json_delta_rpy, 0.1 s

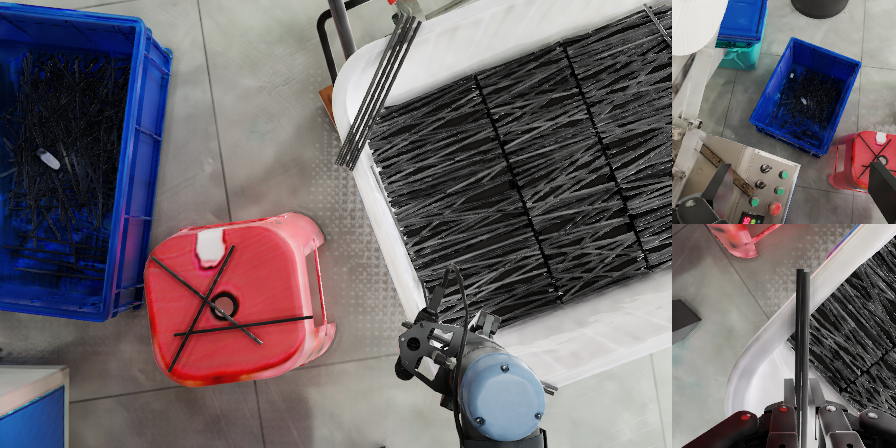R 266 -433 549, -1 0 -100, 73 -69 -1, 11. L 381 273 1125, 50 0 -87, -3 -100 -1, 88. Camera 460 -351 1596, 2 2 -100, -34 -94 -2

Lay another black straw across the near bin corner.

{"right": {"position": {"x": 24.0, "y": 21.5, "z": 5.1}, "rotation": {"roll": 0.0, "pitch": 0.1, "yaw": 3.6}}}
